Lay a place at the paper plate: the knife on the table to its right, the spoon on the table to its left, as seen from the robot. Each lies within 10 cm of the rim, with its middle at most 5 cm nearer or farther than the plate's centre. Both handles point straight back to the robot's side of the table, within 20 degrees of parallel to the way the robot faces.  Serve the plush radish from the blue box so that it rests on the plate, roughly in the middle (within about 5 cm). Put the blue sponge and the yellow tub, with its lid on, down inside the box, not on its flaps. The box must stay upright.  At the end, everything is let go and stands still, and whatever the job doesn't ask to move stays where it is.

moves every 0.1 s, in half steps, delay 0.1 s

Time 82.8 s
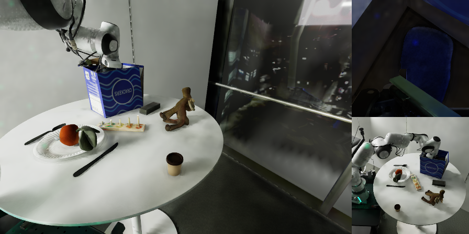C526 R410574460481598501512501599073e421485341

R502504490
R501504493
R501504497
R500504500
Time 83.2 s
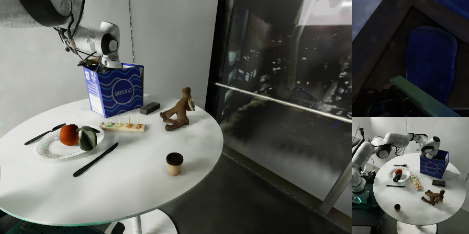C526 R410574459481598501511501599073e421484341

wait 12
R500476500
R500450500
R500402500
R503356505504500498500
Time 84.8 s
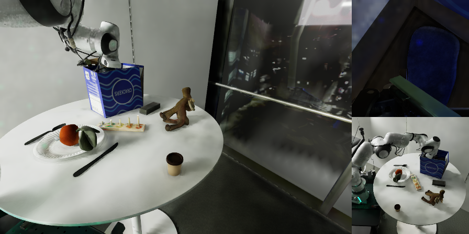C526 R409574458481598500511502599073e421483340

R506316508509502500500
R508296507509504500500
R510290502512506501500
R511294499513506500500
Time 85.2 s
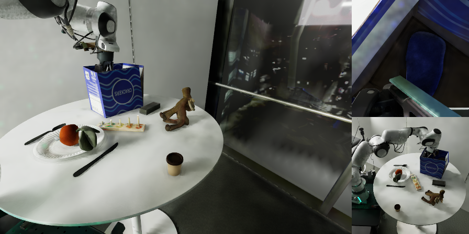C526 R409553459481598502508500600073e422480337

R543338461512508501500
R573380425509508500500
R606434387503508501500
R619470358501506502500
